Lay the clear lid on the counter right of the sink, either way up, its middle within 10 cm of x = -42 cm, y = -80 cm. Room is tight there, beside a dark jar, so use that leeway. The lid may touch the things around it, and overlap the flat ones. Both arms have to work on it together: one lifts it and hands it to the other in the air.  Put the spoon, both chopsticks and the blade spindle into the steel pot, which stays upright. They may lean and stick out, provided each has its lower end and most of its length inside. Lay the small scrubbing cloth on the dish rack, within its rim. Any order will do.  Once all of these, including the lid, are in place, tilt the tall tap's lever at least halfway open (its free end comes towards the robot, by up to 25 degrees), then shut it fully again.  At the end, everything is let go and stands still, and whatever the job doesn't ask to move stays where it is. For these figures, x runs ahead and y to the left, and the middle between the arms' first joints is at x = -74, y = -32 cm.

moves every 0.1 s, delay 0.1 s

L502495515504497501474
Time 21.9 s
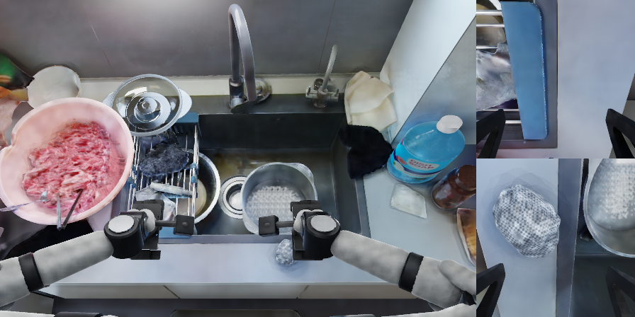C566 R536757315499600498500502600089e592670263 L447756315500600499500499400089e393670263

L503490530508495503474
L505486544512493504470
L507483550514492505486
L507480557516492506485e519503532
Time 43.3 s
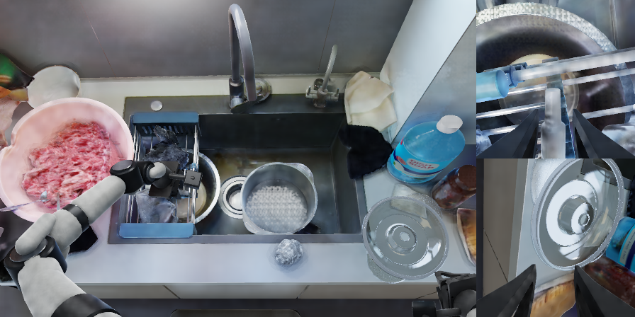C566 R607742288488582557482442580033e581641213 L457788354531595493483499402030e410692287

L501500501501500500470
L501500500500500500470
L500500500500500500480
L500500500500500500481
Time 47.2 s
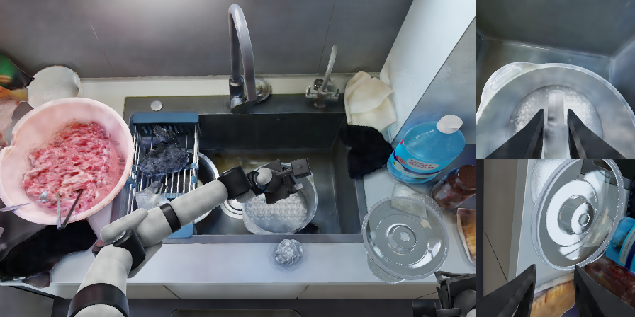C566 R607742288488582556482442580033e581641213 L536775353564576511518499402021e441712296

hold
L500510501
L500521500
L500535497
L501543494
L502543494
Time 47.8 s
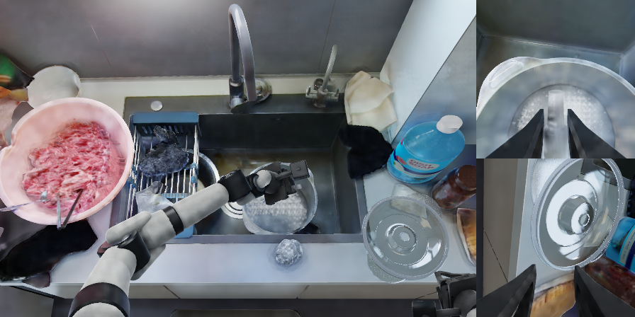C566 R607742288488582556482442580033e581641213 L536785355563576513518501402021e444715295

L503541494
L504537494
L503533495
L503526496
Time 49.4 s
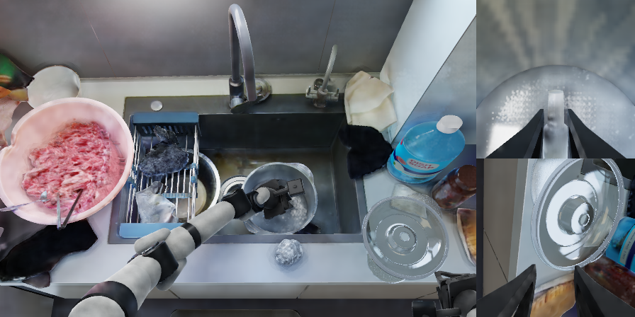C566 R607742288488582556482442580033e581641213 L536808353563576511517500402020e455722292

L499501500499500500521
L500500500499500500520
L500500500500500500518
hold
hold
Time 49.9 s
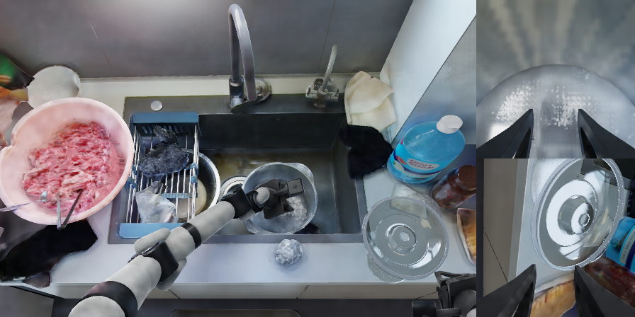C566 R607742288488582556482442580033e581641213 L536808353564576510517499402039e455722292

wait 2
L497491500
L495482500
L492471501501500501517
L487465503501499501517
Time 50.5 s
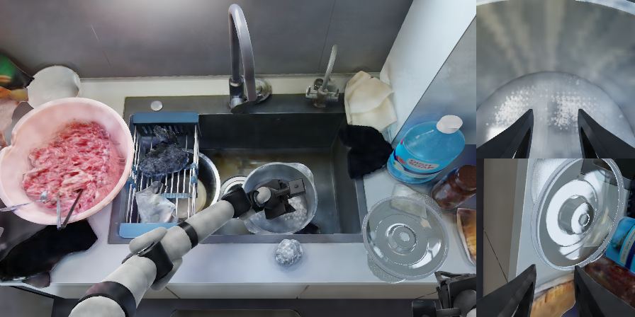C566 R607742288488582556482442580033e581641213 L536802352564576509517498401046e450721293

L487456502501500501527
L486450502501500501519
L487445502501499501526
L489443501501499501518
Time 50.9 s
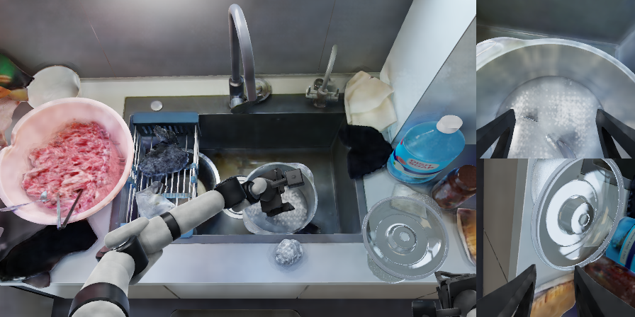C566 R607742288488582556482442580033e581641213 L533782351565576510517498401079e439714295

L489444498501501502511
L490445498502502503500
L489452491502505505500
L490459482502509507500e486472504
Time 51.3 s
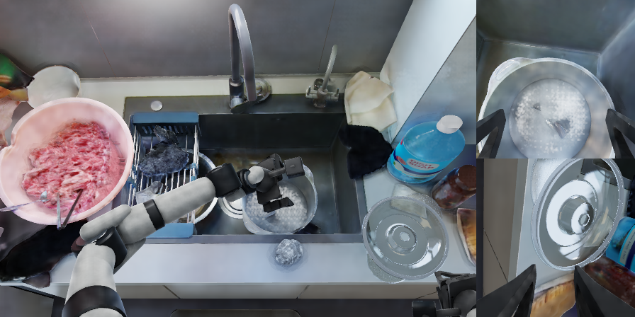C566 R607742288488582556482442580033e581641213 L530760349562578509513500401089e431703297

L490470468501515511500
L491479460501519514500
L490482457502521515500
L490480458503521515500
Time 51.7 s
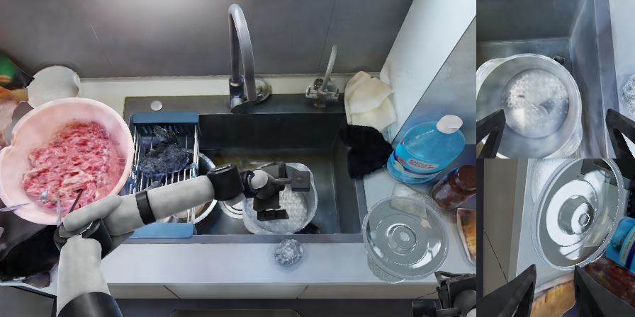C566 R607742288488582556482442580033e581641213 L527751332549587494488501401089e429691298

L491487457503518513500
L493492458503514510500
L494501462501509507500
L496505466501505504500
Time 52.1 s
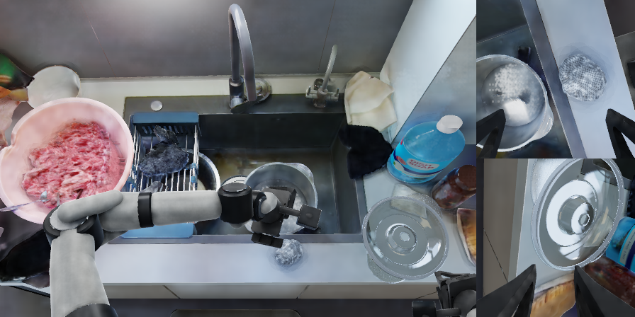C566 R607742288488582556482442580033e581641213 L525747314534593487467500406089e429681299

L497504482
L499501494
L498502501
L499501501
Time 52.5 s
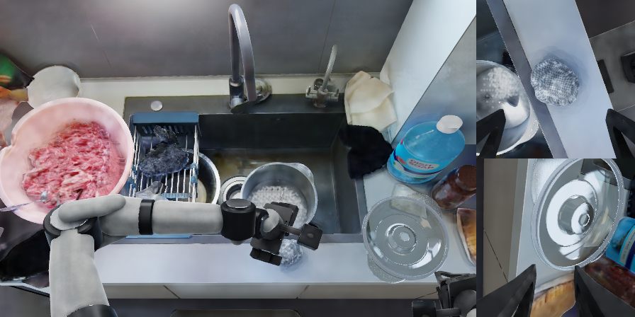C566 R607742288488582556482442580033e581641213 L525748309533594488464500407089e429680299

hold
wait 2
L502510499
L505518499
L507527496
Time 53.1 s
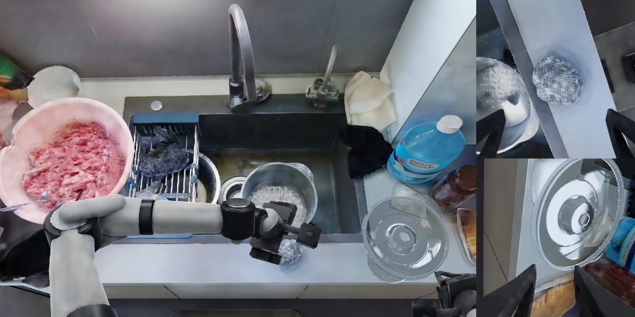C566 R607742288488582556482442580033e581641213 L524752310532594488467499406089e430683299

L512529494
L512527495
L511524495
L509516497
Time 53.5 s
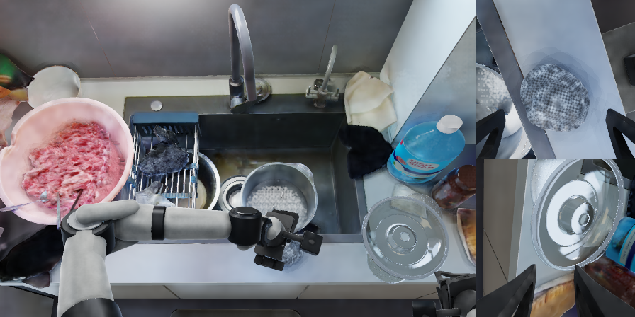C566 R607742288488582556482442580033e581641213 L527763309532594488467499406089e433689300

L507511497
L505505498
L504501499
L502500499500501500460
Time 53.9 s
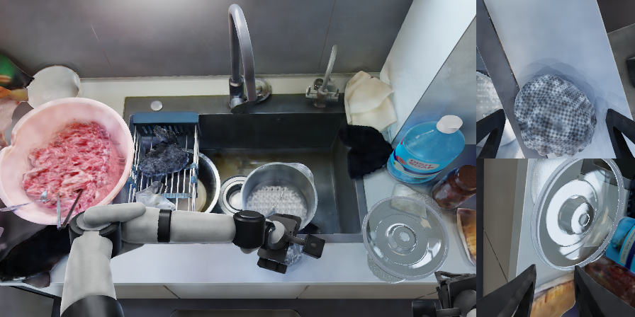C566 R607742288488582556482442580033e581641213 L528766308532594487466499406089e435692300

L502500500500501500460
L502499500500501500460
L502499499501501499460
L501499500501500500460
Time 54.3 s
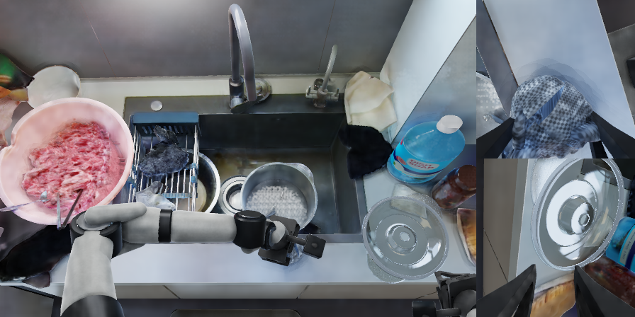C566 R607742288488582556482442580033e581641213 L529766308532594488466499406053e435692300

L500500499500500500460
L500500499500500500460
hold
hold
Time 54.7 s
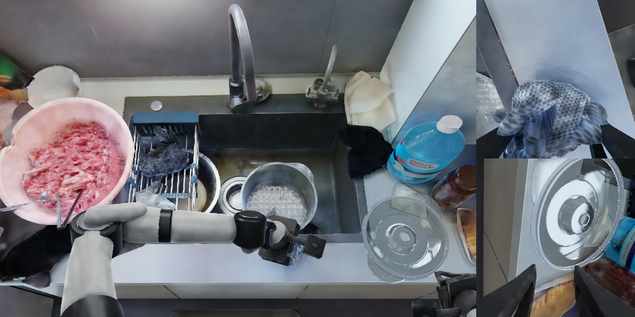C566 R607742288488582556482442580033e581641213 L529766308532594488466499406053e434691300

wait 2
L493488500
L485476501
L469471506500498501490
L457473511501497502460
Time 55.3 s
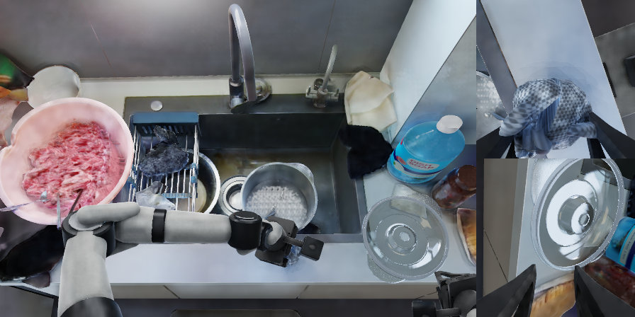C566 R607742288488582556482442580033e581641213 L524759307533594488466500406051e429686297

L444481510501497504460
L439486511501496503460
L435490511501496503490
L433492510501496504490
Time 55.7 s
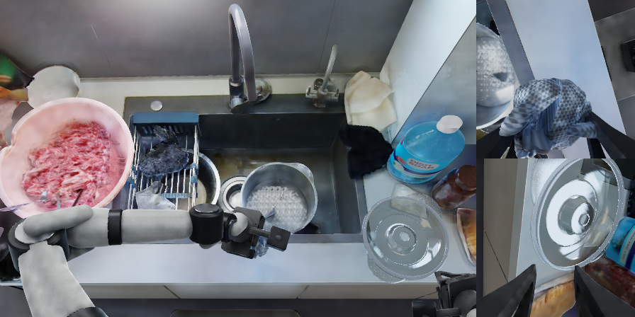C566 R607742288488582556482442580033e581641213 L501754310530595489469499405051e413674288

L436492515502495504490
L440491519502495504490
L447495529501495505490
L453497537501495505490
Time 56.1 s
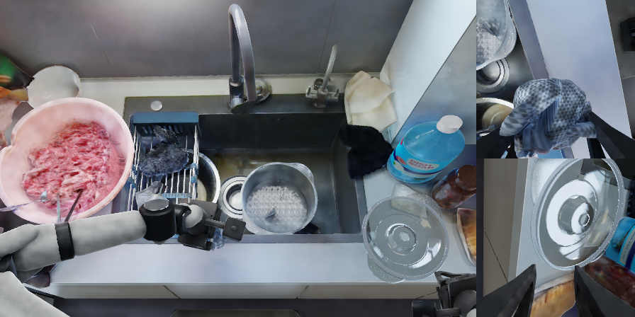C566 R607742288488582556482442580033e581641213 L478752316525596491475498403051e403665277

L459499549502494505490
L465498553503494506490
L469503555503494506490
L476508550501496504490
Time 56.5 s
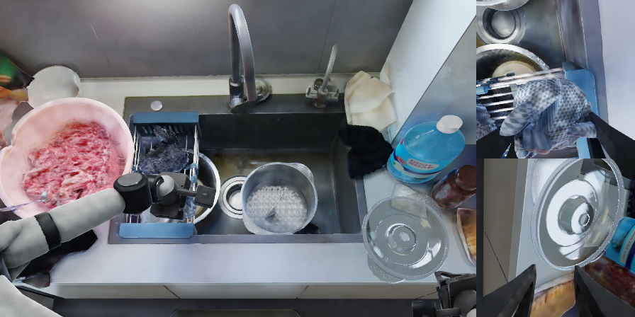C566 R607742288488582556482442580033e581641213 L462753337517599497484500401051e403665277

L480519544500497503490
L482528538
L492539525499500500490
L497544517
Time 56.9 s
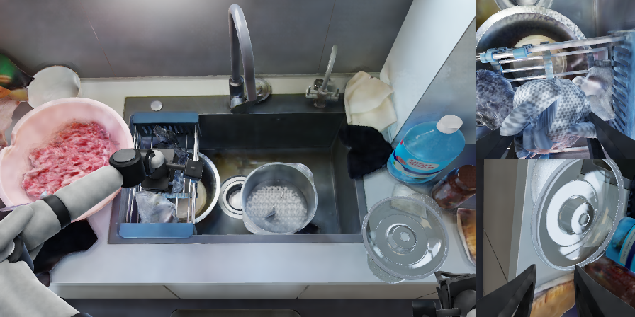C566 R607742288488582556482442580033e581641213 L453763353513599498488500401051e407673284

L502543508
L504537506
L503529504
L503524503
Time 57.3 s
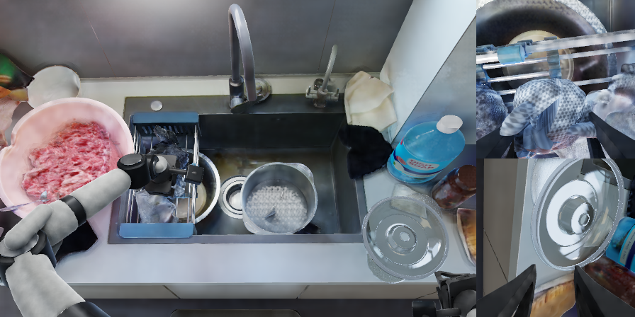C566 R607742288488582556482442580033e581641213 L453779355514599497488498401046e410682288

L502517501501500500460
L500514500500500500463
L499508500500500500464
L499505499499499500464
